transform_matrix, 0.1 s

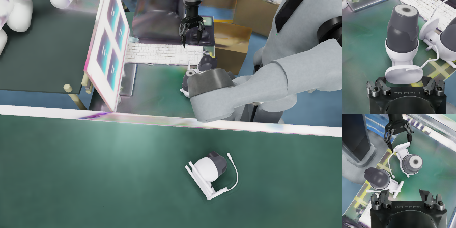R 359 -130 216, -7 29 -95, 86 51 9, 71. L 276 32 38, 48 -35 -80, -57 -82 1, 80. Camera 399 600 947, 3 -46 -89, -100 -7 0
right matrix: -0.512 0.856 -0.067 0.359 0.811 0.508 0.292 -0.130 0.284 0.095 -0.954 0.216; gripper: 0.071
left matrix: 0.662 -0.572 0.484 0.276 -0.452 -0.820 -0.351 0.032 0.598 0.014 -0.802 0.038; gripper: 0.080

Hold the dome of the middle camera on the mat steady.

right matrix: -0.511 0.857 -0.067 0.359 0.811 0.507 0.291 -0.130 0.283 0.094 -0.954 0.216; gripper: 0.070
left matrix: 0.662 -0.571 0.485 0.277 -0.455 -0.821 -0.344 0.035 0.595 0.007 -0.804 0.031; gripper: 0.065
